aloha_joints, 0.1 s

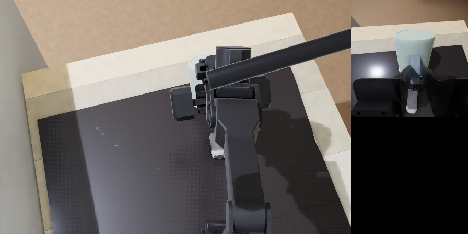R joints -17 70 43 -27 -5 -9, 307 -77 128, 59 -9 -80, -12 -99 3, 15. Camera -70 109 927, 39 -11 -91, -26 -96 0
[-0.294, 1.215, 0.749, -0.466, -0.087, -0.158, 0.17]

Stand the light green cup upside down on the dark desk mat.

[-0.355, 1.136, 0.547, -0.178, -0.153, -0.165, 0.00]
